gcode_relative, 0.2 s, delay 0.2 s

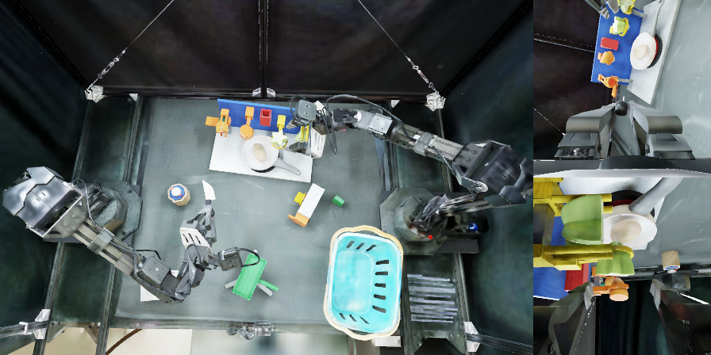R 205 -76 169, 7 77 -64, -99 11 3, 61. L -24 123 211, 89 -22 -40, -44 -15 -89, 12. Camera -192 -20 1043, 30 0 -95, 3 -100 1

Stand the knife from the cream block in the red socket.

T1 G91 G1 X-32.2 Y11.1 Z18.9 A2.1 B15.3 C3.0 S61.6
T2 G91 G1 X15.0 Y-18.8 Z-0.6 A2.7 B-13.6 C-7.2 S0.0
